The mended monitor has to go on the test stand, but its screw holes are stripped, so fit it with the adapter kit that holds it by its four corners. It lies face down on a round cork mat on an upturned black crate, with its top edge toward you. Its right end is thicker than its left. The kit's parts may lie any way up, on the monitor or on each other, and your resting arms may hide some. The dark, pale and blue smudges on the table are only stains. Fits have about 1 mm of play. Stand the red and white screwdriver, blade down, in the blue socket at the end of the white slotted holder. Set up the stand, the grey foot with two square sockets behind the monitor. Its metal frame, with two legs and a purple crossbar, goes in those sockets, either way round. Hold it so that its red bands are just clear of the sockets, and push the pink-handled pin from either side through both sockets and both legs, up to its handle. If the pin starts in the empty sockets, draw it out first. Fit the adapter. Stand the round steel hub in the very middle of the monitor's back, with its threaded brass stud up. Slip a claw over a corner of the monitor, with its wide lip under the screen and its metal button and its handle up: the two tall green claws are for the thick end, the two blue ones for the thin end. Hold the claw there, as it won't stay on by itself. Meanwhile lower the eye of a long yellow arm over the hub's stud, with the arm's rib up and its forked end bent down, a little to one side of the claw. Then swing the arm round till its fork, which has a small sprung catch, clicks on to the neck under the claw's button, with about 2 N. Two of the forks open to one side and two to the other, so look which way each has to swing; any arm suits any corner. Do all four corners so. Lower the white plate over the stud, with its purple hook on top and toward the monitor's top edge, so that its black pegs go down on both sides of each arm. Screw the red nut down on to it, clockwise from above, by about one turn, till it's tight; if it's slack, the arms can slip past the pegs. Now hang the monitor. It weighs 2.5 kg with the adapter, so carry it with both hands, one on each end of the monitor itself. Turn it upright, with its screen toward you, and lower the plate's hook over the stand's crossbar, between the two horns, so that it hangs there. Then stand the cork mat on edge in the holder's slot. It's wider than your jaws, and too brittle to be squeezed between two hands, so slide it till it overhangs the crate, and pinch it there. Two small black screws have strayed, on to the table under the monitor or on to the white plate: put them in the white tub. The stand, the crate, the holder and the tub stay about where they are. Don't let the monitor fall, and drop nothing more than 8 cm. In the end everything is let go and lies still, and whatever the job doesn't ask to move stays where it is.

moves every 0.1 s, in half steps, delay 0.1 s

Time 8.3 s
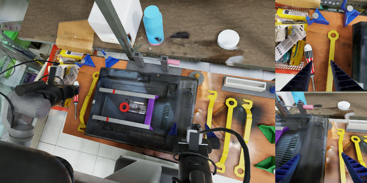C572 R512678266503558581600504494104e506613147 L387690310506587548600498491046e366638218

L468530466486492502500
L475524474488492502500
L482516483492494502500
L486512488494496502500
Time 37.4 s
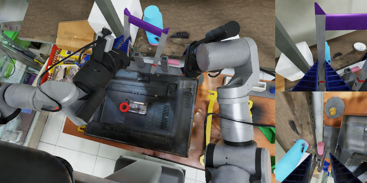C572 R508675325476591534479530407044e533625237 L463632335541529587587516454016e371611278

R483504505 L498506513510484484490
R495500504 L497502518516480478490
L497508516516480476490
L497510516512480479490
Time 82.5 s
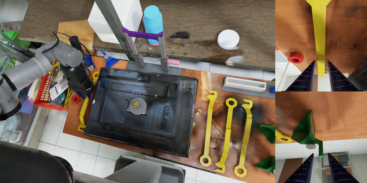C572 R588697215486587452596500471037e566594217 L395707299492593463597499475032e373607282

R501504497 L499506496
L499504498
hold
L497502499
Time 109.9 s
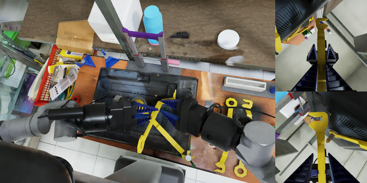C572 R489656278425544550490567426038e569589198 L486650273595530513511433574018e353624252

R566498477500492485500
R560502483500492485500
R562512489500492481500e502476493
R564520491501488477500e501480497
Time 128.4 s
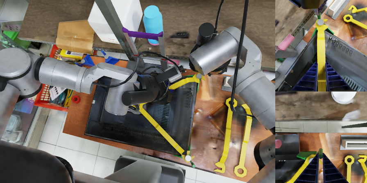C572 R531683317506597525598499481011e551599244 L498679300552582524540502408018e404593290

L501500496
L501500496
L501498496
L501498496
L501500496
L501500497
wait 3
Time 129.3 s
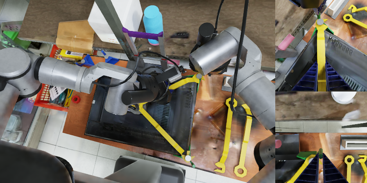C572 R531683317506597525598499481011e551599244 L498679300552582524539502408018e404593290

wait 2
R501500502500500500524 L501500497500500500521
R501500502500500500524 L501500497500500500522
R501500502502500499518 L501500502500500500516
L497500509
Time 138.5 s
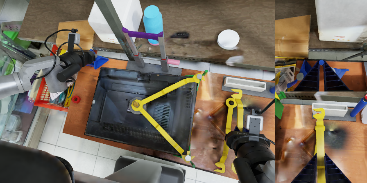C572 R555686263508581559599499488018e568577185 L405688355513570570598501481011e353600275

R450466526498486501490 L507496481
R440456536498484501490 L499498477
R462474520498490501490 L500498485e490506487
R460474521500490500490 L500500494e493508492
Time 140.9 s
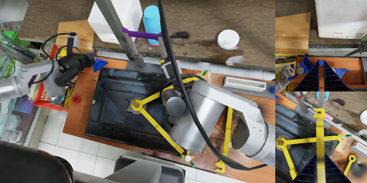C572 R502654292487588545594496535018e562595228 L405688352514570570598500481011e351600272

R442502522492492496490
R427500529491490497490e441528581
R457500518496492499490
R460504519496494499490
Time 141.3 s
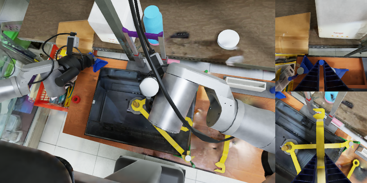C572 R491654296486591540592496540018e554599241 L405688352514570570598500481011e351600272

R446512521493492498490
R431510526491490499490
R460506514495494497490e468488539
R459508515497494499490e471486534
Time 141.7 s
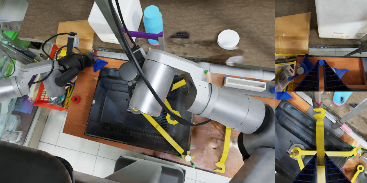C572 R481656300485593535590498544018e544601250 L405688352514570570598500481011e351600272

R446514521496492499490
R430516524496492499490
R460508514
R460510512500494500490
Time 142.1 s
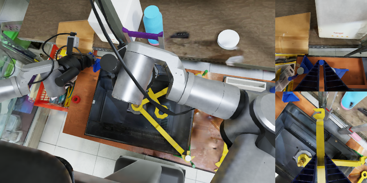C572 R470659304485594532588498548018e536600258 L405688352514570570598500481011e351600272

R445518517500492500490
R431520520499492503490e446498527
R460510512e470492518
R462512512502494499490
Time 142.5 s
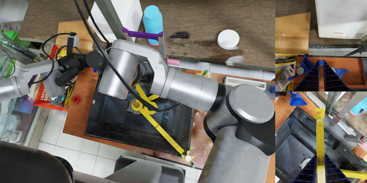C572 R460662307483594530586499551018e527601262 L405688352514570570598500481011e351600272

R444520515503492501490
R438520515501492502490
R462514512
R468510510503496501490
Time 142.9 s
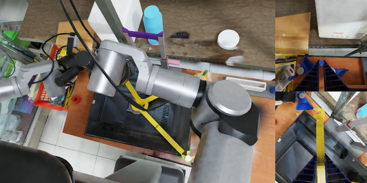C572 R450666310481593530584499555018e519602264 L405688352514570570598500481011e351600272

R468510510
R469510508501496502490
R475508506
R480506504503496501490
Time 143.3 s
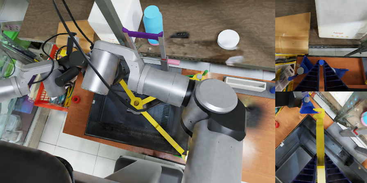C572 R444668312479593531583500556018e514603265 L405688352514570570598500481011e351600272

R482504503
R486504502
R488502502
R490504503503498503490
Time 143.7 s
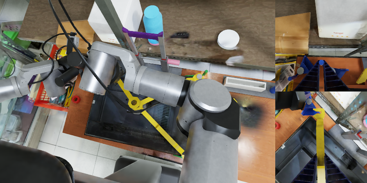C572 R442669313479593531582500557018e512603265 L405688352514570570598500481011e351600272

R492508502506498505490
R495512497508498504490
R495508497505498503490
R494504495
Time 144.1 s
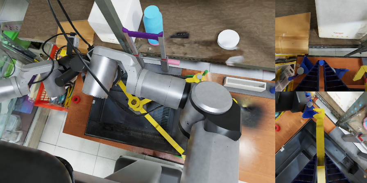C572 R441671314476591535582499558018e513604264 L405688352514570570598500481011e351600272

R497500499
R497500499e503492503
R497500497
hold
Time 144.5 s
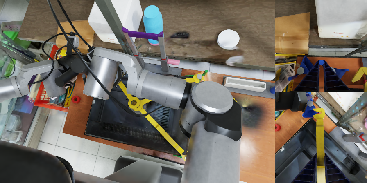C572 R441671314476591535582499558018e514604264 L405688352514570570598500481011e351600272

hold
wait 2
R498504501503500503490 L506498492
R499508503508500504490 L514498483501500497490
R502512499508500504490 L515496481
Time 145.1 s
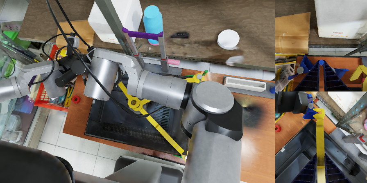C572 R440671314475589537581499558018e514604264 L406688351514570570598500481011e350600272

R501510496505500503490 L511496480
R501506497 L510494484
R498504501 L508494485
L510496484
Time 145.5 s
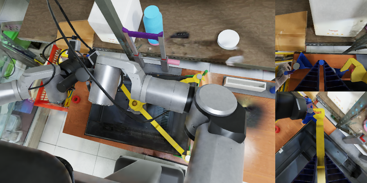C572 R440672314474588540582498558018e516606263 L408687347515570570598499480011e350601271

R496502501501498502490 L510498484
R497502499 L508500487
R499502496 L508500487
R503502497 L507500489
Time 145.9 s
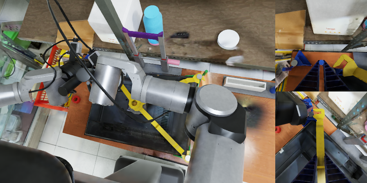C572 R440673314473588540581499559018e516606263 L410686344514570570598499480011e350602271

R505502496 L509502489
R506502498 L506502494
R504502499
R503502501
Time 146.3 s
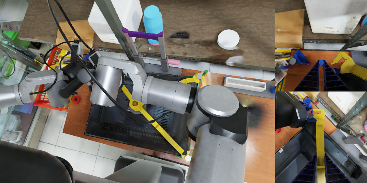C572 R440673314472587540581499559018e517606263 L411687342514569570598499481011e350602270

R504502505501502502490
R502502506
R499502504
R499504503
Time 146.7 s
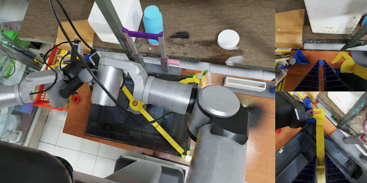C572 R440673314472587540581499558018e517607262 L411687342514569570598499481011e350602270

R499506498502500499490
R500510500
R499512498
R502514499
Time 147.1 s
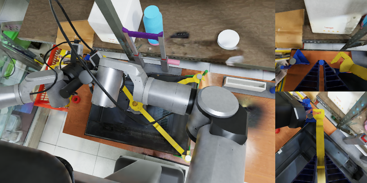C572 R440674314472587541581499558018e517607262 L411687342514569570598499481011e350602270

R502510499
R500506500
hold
hold
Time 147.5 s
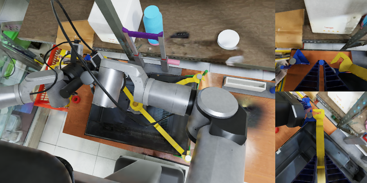C572 R440675314472587541581499558018e517608262 L411687342514570570598499481011e350602270

hold
R500514500503500501490
R502524499
R501518497
R499510496501498502490
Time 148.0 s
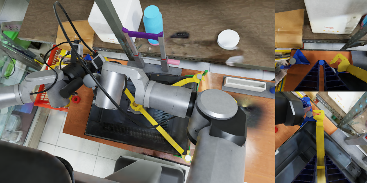C572 R440678314472586542581499558018e517609261 L411687342514570570598499481011e350602270

R494510495503494501490
R493508492500492500490
R491502490500490500490
R491500492500492500490
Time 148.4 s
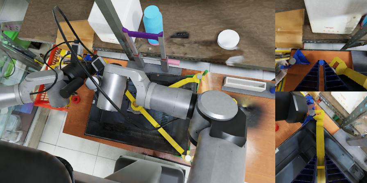C572 R439680313469586541579499562018e518610260 L411687342514570570598499481011e350602270

R492500494500492500490
R494500494500494500490
R496500495500496500490
R496500493500496500490
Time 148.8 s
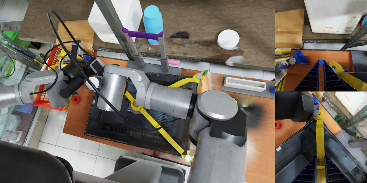C572 R438680312467586540576498565018e518610260 L411687342514570570598499481011e350602270

R496500493498494501490
R493500492498494501490
R494500494500496500490
R493500492500494500490
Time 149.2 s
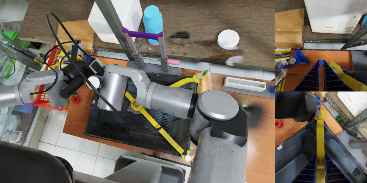C572 R437680312466586539574498567018e518610260 L411687342514570570598499481011e350602270

R491500490498494501490
R496500493
R499502496
hold
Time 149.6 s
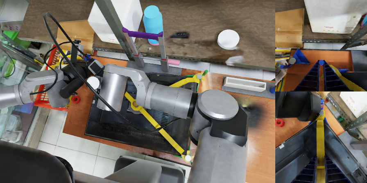C572 R437680311465586538572499569018e518610260 L411687342514570570598499481011e350602270

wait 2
R499500498500500500521 L500498500500500500525
R499500498500500500521 L500498500500500500525
R500500500500500500516 L498500501500500500518
hold
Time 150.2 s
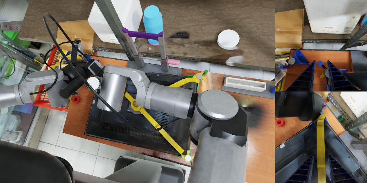C572 R436680310465586538572499570036e518610260 L412687342515570570598499480033e350602270

L496500499
L496500499
hold
R510474491 L494482481
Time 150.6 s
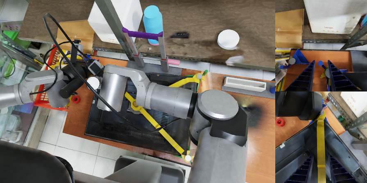C572 R436680310465586538572499570037e519609260 L411687342515570570598499480034e349602270

R521450479 L491464463
R537448476496504499500 L475474466500502500500
R551462476491508497500 L459490475498504501500
R553470481491508497500 L452498481498504501500
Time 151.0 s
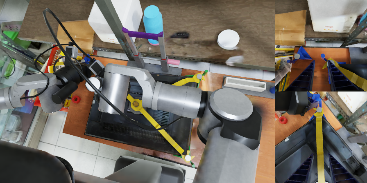C572 R443672306467587536574500568037e524606260 L407682337515570570598499480034e345598268

R556480485489510499500 L451510492
R565488486487514498500 L444524501498504501500
R571494484484516497500e534498483 L433528506499504503500
R539494490491510499500e517504488 L457518503
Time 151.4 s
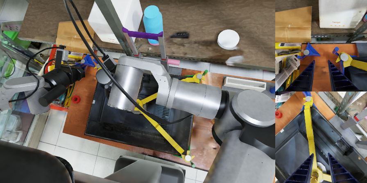C572 R456669302472591530579504561037e532603258 L397684336518570569597499476034e339593263

R539494490489510499500 L459518502499502503500
R558494484484512497500 L451520505
R573494486484516495500 L431526507499502503500e484500476
R541496491491510499500 L459516504
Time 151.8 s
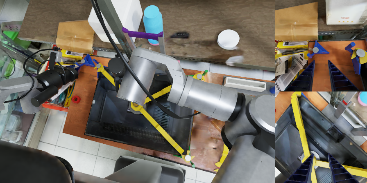C572 R467668299476594523584508553037e537602256 L388688337519570568596499474034e337591260

R541494491491510499500 L468510504
R558494484487512498500 L470512505500502500500
R573492486486514496500 L459516504
R543496491491510497500 L472508505
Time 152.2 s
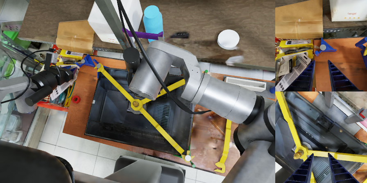C572 R478667296480597517589511545037e543599253 L381691338520571568596499472034e335592258

R541498491491510497500e513502488 L488504502
R558496484484512497500e520498483
R572496484482516497500
R544498493491510499500
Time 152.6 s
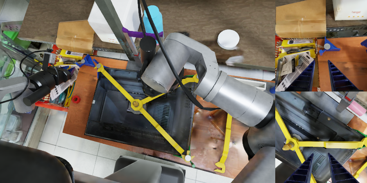C572 R489666294483598509592512536037e547598250 L379691338519571568596500473034e335592257

R543506491491510497500
R558510484484514495500
R572514484481516493500
R541508491489510497500
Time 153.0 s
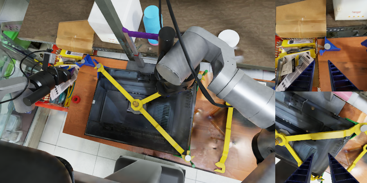C572 R500667291487599500595513527037e550596247 L378691338519571568596500473034e335592257

R541516491489510497500
R553524488484512497500e509488495
R568532483482516495500e509486495
R542518493491510497500
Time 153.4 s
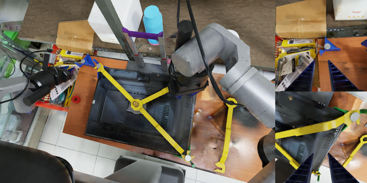C572 R510671288489599491598513518037e552595246 L378691338519571568596500473034e335592257

R537522493490508495500
R546534486484510495500
R559540482482514495500
R536526489489510497500
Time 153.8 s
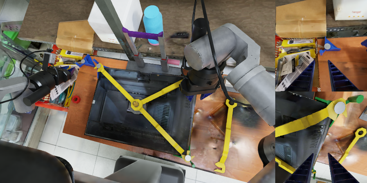C572 R520677286491598482599511510037e551596246 L378691338519571568596500473034e335592257

R535526485489510497500
R545532477486512496500e495500504
R558538471484516495500e495502506
R538522486491510497500
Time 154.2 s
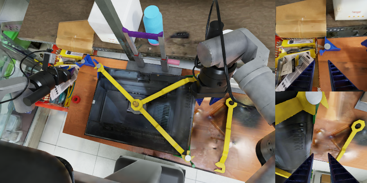C572 R528684282491596474600509500037e551597247 L378691338519571568596500473034e335592257

R534520483491510497500
R544528472487514498500
R556536464484518497500
R533522477491510497500
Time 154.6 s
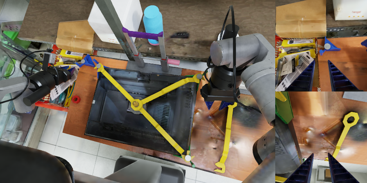C572 R537689278491594467599506491037e549599247 L378691338519571568596500473034e335592257

R530518476491510499500
R535522472491512499500
R540524467491514497500
R528520475491510499500
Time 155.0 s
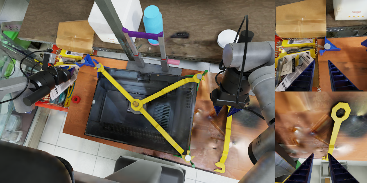C572 R545693273490592462598504483037e548601247 L378691338519571568596500473034e335592257

R518514484493506498500
R515510487496506499500
R516508491497504499500
R516506491497506499500
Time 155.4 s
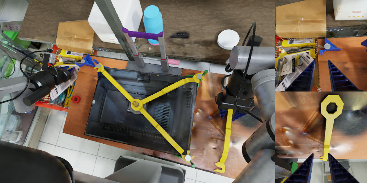C572 R549696269488590458598502478037e546603248 L378691338519571568596500473034e335592257

R512506490
R510506493497504499500
R508506493e487500512
R507504496497502499500
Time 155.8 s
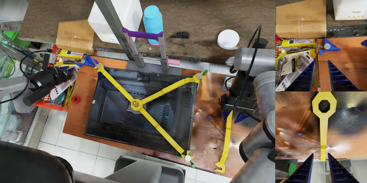C572 R551698268488590457597502475037e545604249 L378691338519571568596500473034e335592257

R513504494497502499500
R507504496
R506500498
hold
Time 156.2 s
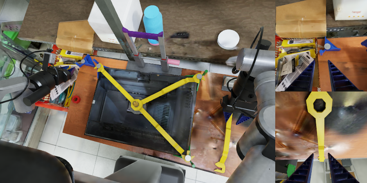C572 R553699266487589456597501474037e543604250 L378691338519571568596500473034e335592257

hold
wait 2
R496514493498500501507 L504510511
R495528485498500501507 L507522521
R497532484 L508526525
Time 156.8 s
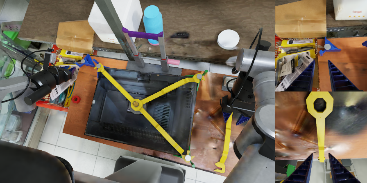C572 R552700266487589456597501474041e541605251 L379693339520571568596500473034e336593258

R501528483 L503522522
R498524486 L502516518
R501516489 L502510512
R501512491 L503510510
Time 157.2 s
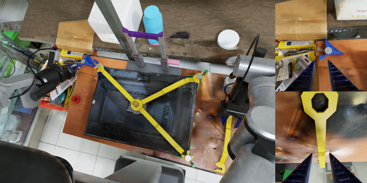C572 R551705263487589456597501474043e539608250 L380697343519571568596500473034e339597260

R501512491 L503510510
R500512492 L501508510
R500512494 L501506510
R502512493 L503506510
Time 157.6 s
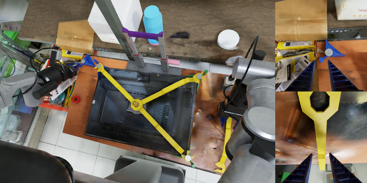C572 R551708262487589456597501474043e538609250 L380699345519571568596500473034e340599261

R502512493 L502508508
R502508493 L502506506
R501504496e506502494 L501502504
hold
